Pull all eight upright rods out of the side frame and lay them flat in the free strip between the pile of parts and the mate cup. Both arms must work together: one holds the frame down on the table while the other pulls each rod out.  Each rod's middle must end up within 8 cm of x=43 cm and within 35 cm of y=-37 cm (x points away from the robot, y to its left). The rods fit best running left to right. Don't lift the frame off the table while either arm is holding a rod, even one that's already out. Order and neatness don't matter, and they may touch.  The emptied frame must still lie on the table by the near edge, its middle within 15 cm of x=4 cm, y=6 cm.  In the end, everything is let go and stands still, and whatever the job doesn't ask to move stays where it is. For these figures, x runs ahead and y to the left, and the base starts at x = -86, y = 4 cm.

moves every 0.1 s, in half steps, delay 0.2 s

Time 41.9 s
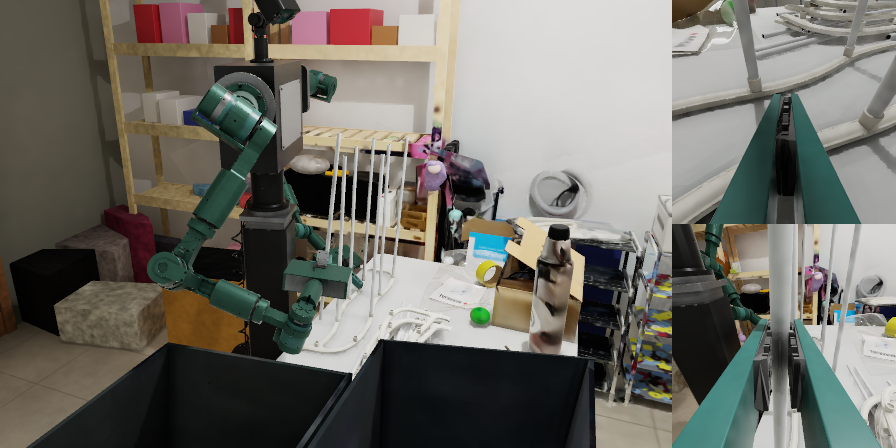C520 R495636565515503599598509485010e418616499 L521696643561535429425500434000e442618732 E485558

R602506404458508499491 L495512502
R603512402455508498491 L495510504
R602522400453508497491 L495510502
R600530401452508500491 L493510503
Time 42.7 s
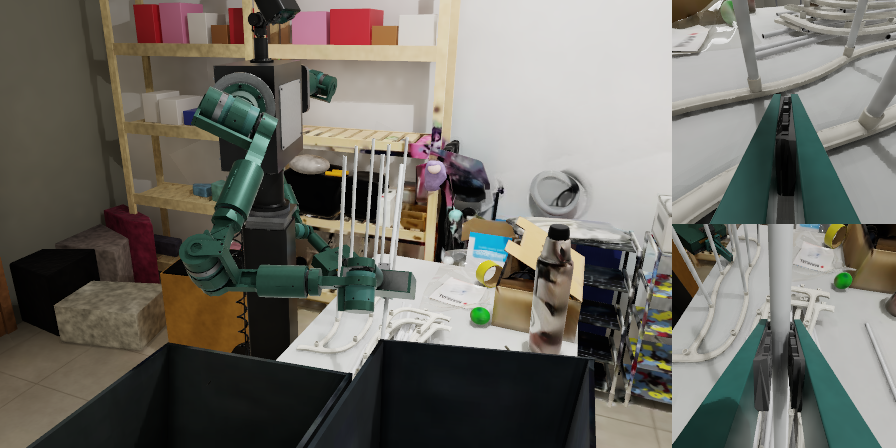C520 R531644529525559576596495472010e444604473 L521696643561536429424500434000e442618732 E485558

R593556404451508498491 L495510504
R591560405452508500491 L494510505
R588566408452508500491 L493510503
R587570411453508499491 L495510502
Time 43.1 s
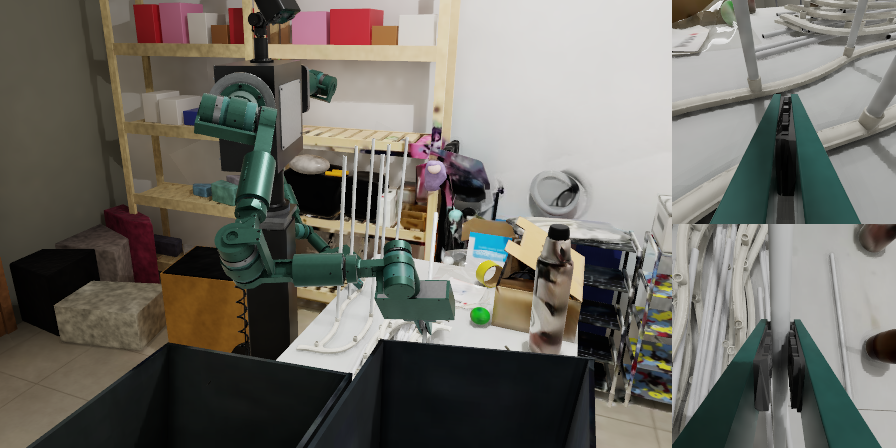C520 R554657507530584544594483469010e462598469 L522696643561535429424500434000e442618732 E485558

R583576415458508499491 L495512504
R582580418460508498491 L494512505
R569582434465506500491 L493510503
R559582450471504500491 L495510502
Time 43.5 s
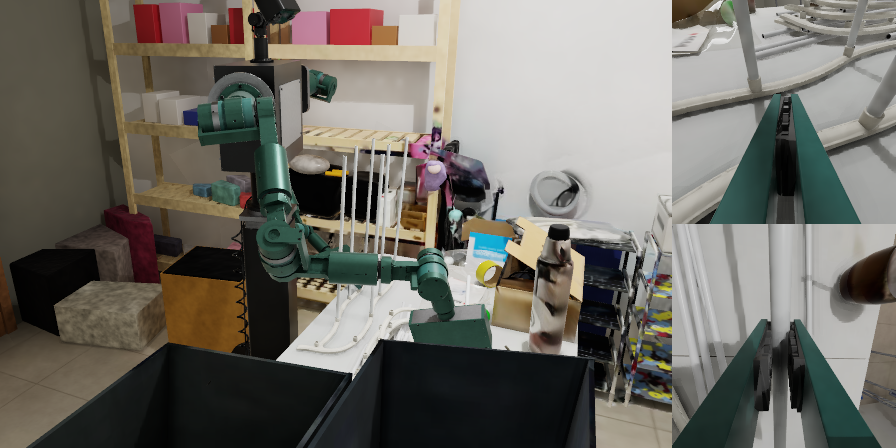C520 R571673486532594512592473471010e478598475 L522696643561536429424500434000e442618732 E485558

R542580471482504499491 L495512504
R530576484488502499491 L495512504
R519562494 L495510502
R513550499 L493510503
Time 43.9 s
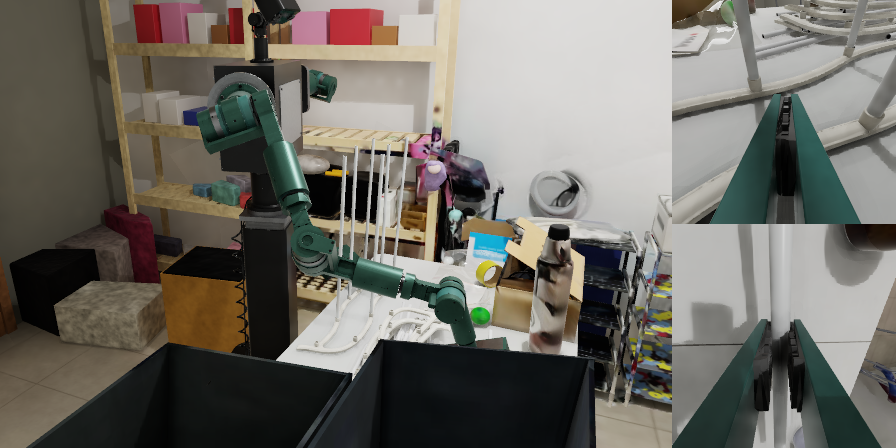C520 R582691476532594493591467474010e490601487 L522696643561535429424500434000e442618732 E485558

R506526499500502500514 L493510503
R503506503500502500511 L495510504
R502500499500500500506 L495510504
L493512503
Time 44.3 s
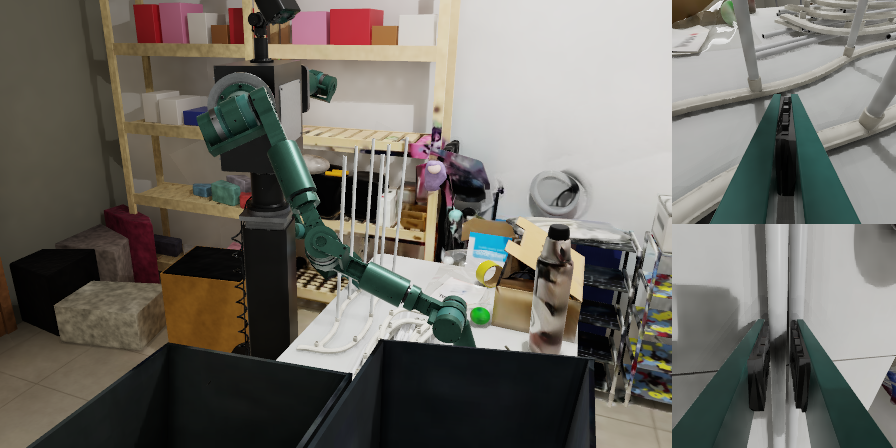C520 R583700476531595491591467474017e496602493 L522696643561536429424500434000e442618732 E485558

L493512503
L495512504
L495510504
L493510505
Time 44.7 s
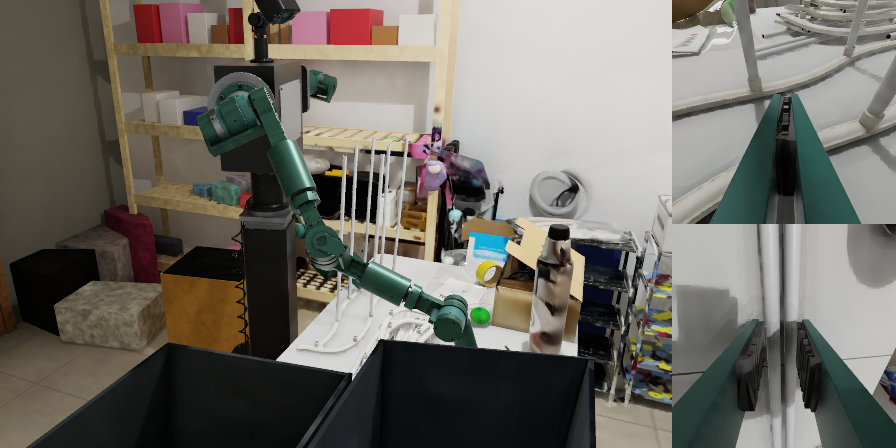C520 R584699476532594491591467474020e496602493 L522696643561535429424500434000e442618732 E485558

L493510503
L495512502
L495512504
L493510505
L495510504
L495512504
R495478502504498500500 L493512503
R491454504511498500500 L493510505
R479418512520496500504 L495510504
R469390523529494500500 L495510502
R458394549537492499506 L493510503
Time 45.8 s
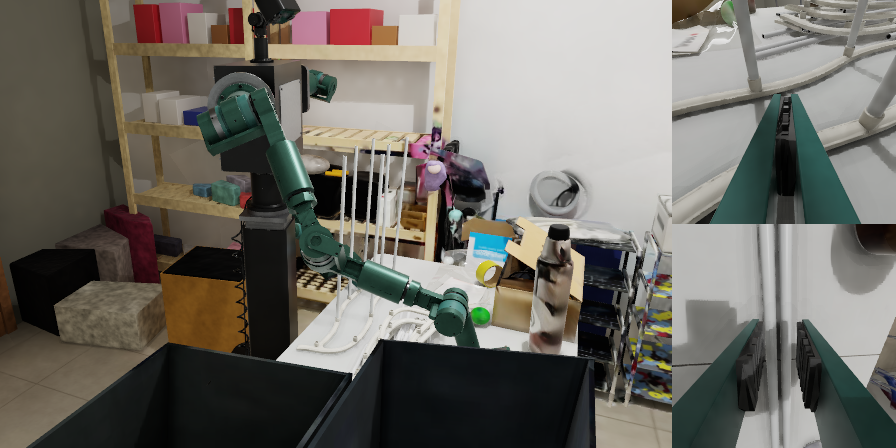C520 R583692478532595498591468474021e492601489 L522696643561535429424500434000e442618732 E485558

R448408575541492499500 L495512504
R443432598543492498506 L495512504
R439452610544490500505 L493512503
R438460617544490500506 L493510505
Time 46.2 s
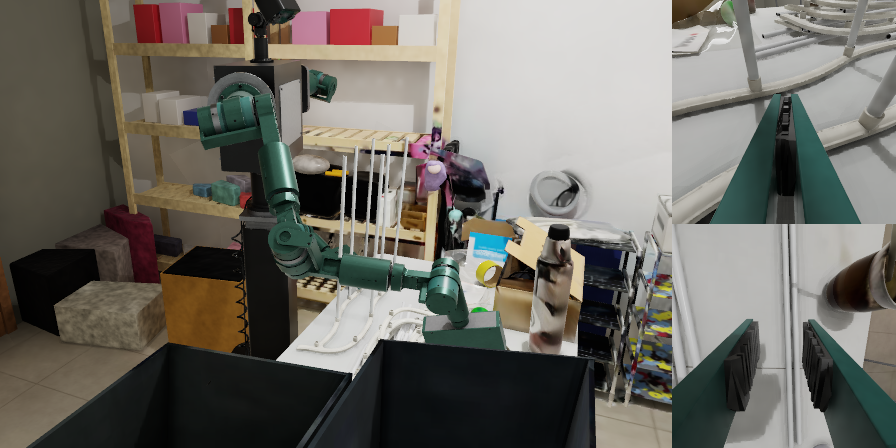C520 R574671491533591526592475471029e481598477 L522696643561535429424500434000e442618732 E485558

R441460618543490498500 L495510504
R438466622544490500500 L495510502
R440470621544490500500 L493510503
R439474623546492499505 L493510505
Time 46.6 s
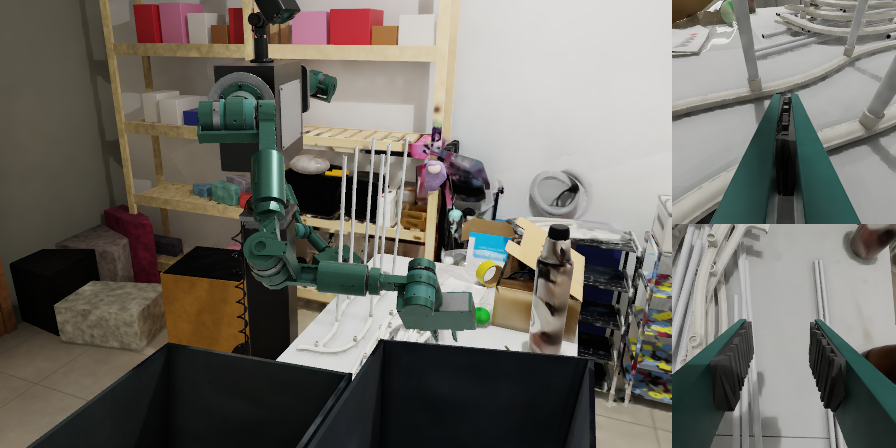C520 R562661515530577556594484471036e470604477 L522696643561536429424500434000e442618732 E485558

R439476623546492499505 L495510504
R439482623544490500500 L495512502
R440484625544490500500 L494512505
R438490626544490500500e463552584 L494512505
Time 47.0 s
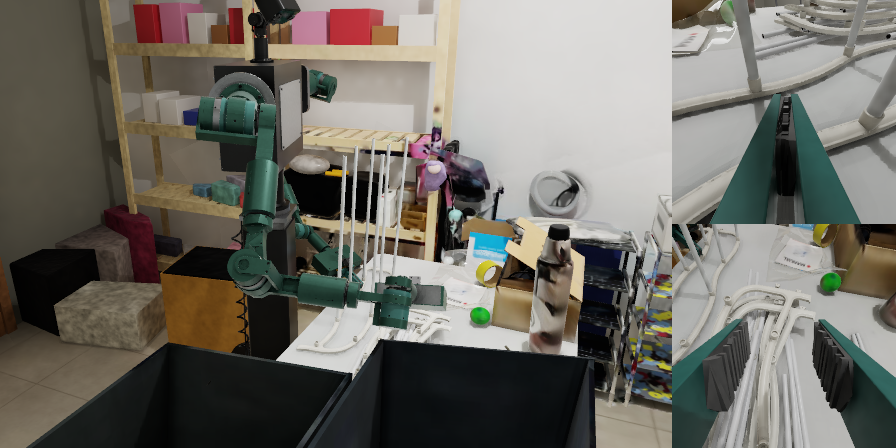C520 R550655541526554580596493473040e461613486 L522696643561536429424500435000e442618732 E485558

R440492625544492500500e466550592 L495510502
R443492624544492500500 L495510502
R447494622541492499500 L495510504
R461494614533494501500 L495510504
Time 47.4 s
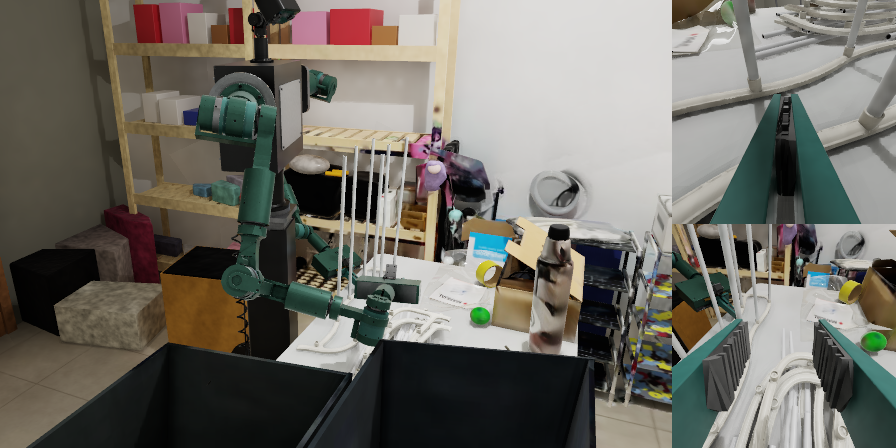C520 R537652568520526594598499479040e454623502 L521696643561535429424500434000e442618732 E485558

R475496607525494502500 L493512503
R489498594517496499500 L494512505
R500496588513498499500 L495510504
R505498570509498500500 L495510502
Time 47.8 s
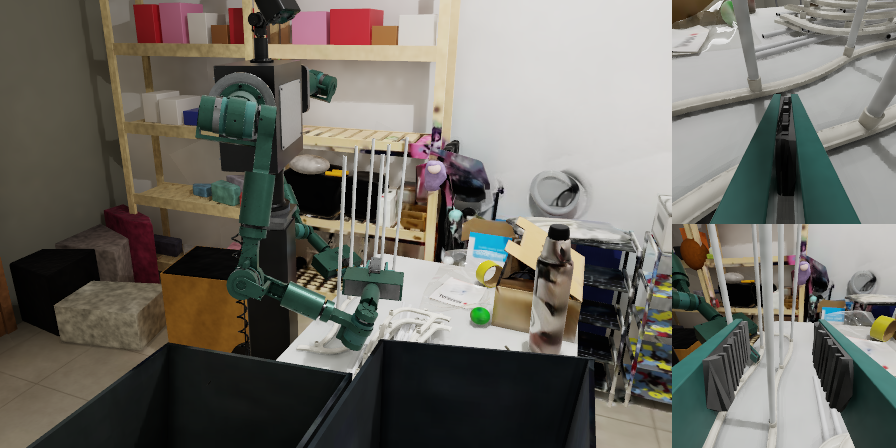C520 R530652588516506599599503484040e452627517 L522696643561535429424500434000e442618732 E485558

R507498556 L493510503
R504498529 L495510504
R501500508 L495512504
L493512503
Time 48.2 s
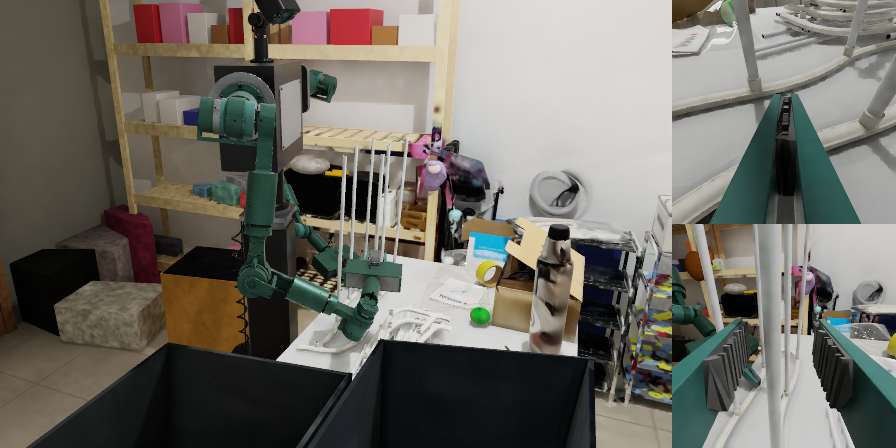C520 R531651604515499599599504485040e455628527 L522696643561536429424500434000e442618732 E485558

L493510503
L495510504
L495510504
L493510503
L493510503
R496500500500500500481 L495510504
R492500501500500500481 L495512504
R494500501500500500467 L494512505
